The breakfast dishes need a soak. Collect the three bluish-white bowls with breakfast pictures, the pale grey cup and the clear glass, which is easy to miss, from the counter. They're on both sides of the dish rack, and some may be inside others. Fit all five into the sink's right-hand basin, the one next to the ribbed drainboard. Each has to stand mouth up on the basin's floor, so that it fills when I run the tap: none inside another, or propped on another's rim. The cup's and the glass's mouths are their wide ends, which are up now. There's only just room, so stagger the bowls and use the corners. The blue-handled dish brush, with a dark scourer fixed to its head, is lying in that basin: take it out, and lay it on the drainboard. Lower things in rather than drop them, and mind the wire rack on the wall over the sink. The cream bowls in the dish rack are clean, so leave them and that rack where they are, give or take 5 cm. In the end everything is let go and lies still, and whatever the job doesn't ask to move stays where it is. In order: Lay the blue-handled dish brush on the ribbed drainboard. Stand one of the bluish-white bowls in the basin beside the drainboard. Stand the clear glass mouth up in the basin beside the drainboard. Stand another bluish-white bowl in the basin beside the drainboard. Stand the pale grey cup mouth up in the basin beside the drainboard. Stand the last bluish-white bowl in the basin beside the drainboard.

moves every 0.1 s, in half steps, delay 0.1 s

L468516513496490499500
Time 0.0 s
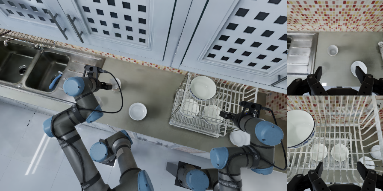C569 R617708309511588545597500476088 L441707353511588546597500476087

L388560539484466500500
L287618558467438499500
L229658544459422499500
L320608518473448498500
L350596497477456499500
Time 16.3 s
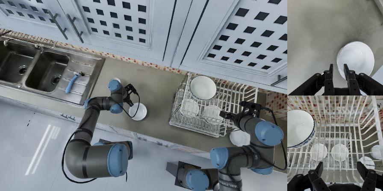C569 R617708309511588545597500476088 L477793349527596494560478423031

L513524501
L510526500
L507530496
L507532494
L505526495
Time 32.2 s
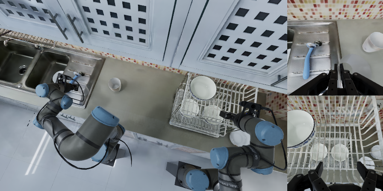C569 R617708309511588545597500476088 L377768377523585548594494466009

L408494539500488500491
L357498558498480500491
L319506571498478500491
L290520578498474500491
L269538578500472500491
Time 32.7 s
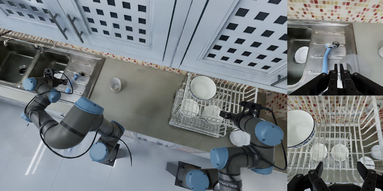C569 R617708309511588545597500476088 L345768390516585550598494480009

L261558576500468500491
L263576567500468500491
L273590557500470500491
L292600542500472500491
L321602532500474500491
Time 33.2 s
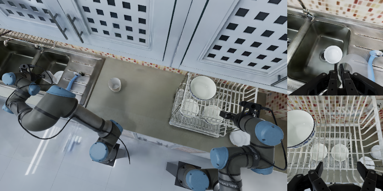C569 R617708309511588545597500476088 L292785406503585553600494504009

L355594520500478500491
L392576512500484500491
L435548504500490500491
L471522500
L492506500
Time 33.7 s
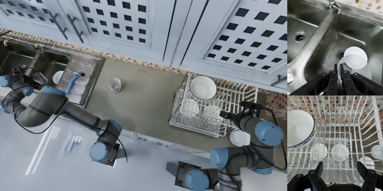C569 R617708309511588545597500476088 L269800409497585553599494516009

hold
hold
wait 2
L526522562500504500491
L603570703500512500491
L597564687500512500491
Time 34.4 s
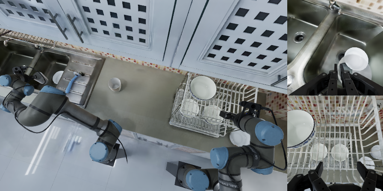C569 R617708309511588545597500476088 L274804421498585553599494514009

L653588734500516500491
L639574684500512500491
L623562657500510500491
L535518539
hold
